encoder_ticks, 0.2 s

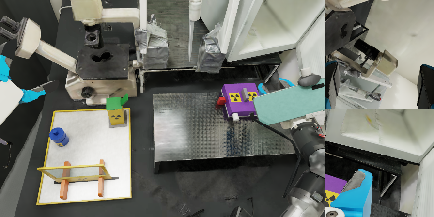R joints -50 52 -53 62 48 48, 360 -411 313, 91 -19 -36, -5 -93 35, 45. L joints 34 70 -73 -69 51 87, 453 265 382, 92 -36 -16, 32 44 84, 125. Camera -3 10 856, 50 -12 -86, -14 -99 6
1474,2643,1440,2757,2597,2595,45,2431,2839,1220,1268,2629,3033,125

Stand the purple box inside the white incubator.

1461,2659,1484,2825,2623,2596,45,2431,2839,1220,1268,2629,3033,125
